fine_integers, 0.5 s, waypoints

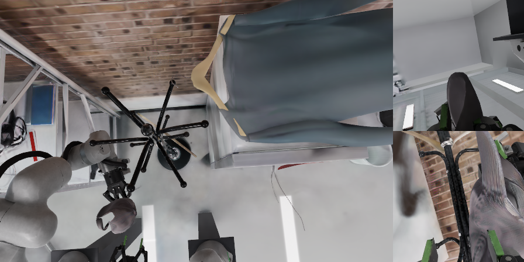R 136 -5 1328, 86 -14 -50, 25 95 17, 57. L 251 63 1204, -95 -26 -17, 25 -97 8, 24. Camera 380 -268 2419, 15 -1 -99, -7 -100 0
13621,-482,132849,3756,20580,237,5694,25074,6339,120430,22361,2086,-18697,2383

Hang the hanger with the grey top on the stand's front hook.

18042,-5531,143003,9045,20168,860,5638,25086,6336,120419,22365,2068,-18706,0
